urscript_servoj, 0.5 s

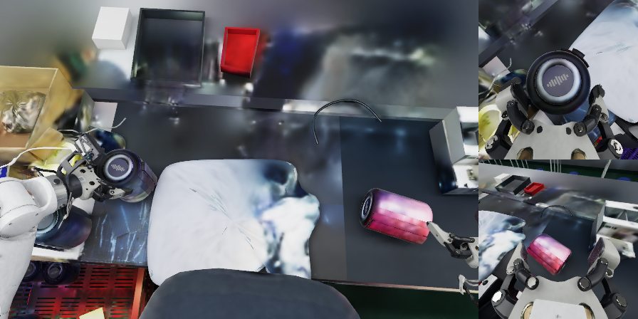R joints -109 -60 148 -118 -17 -43 55, 357 -456 222, 90 36 -27, 37 -93 1, 120. L joints 92 -42 -106 -110 27 -38 -58, 423 324 133, 55 -53 -64, -69 -72 -1, 117. Camera 181 -4 912, 36 3 -93, 7 -100 0
servoj([-1.9078, -1.0465, 2.5823, -2.0525, -0.2987, -0.7566, 0.9566]) # right
rq_move(0) # right
servoj([1.5996, -0.7255, -1.8433, -1.9216, 0.4635, -0.6581, -1.0041]) # left
rq_move(7) # left

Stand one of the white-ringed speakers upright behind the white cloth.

servoj([1.5776, -0.6702, -1.8738, -1.9641, 0.3577, -0.6046, -1.0732]) # left
rq_move(77) # left
